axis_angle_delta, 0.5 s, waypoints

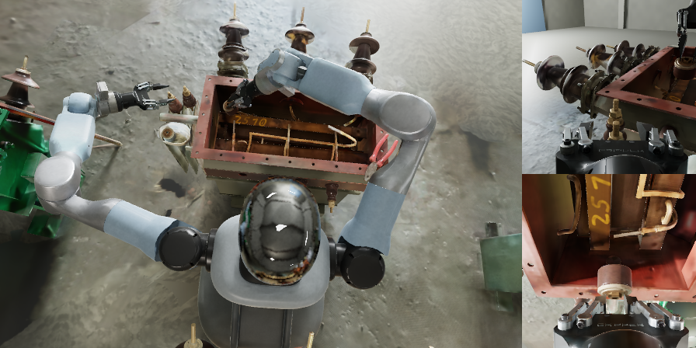R 509 170 736, 1 64 -77, -100 2 0, 24. L 563 400 688, 47 -82 -34, -87 -49 -1, 60. Camera -42 33 1701, 30 1 -95, 7 -100 2

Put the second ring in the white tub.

right position: 0.0 0.0 0.0; rotation: 0.64 0.44 -0.63 0.1; gripper: 0.0
left position: -0.8 -2.8 5.2; rotation: 0.83 0.22 -0.51 11.5; gripper: 6.1
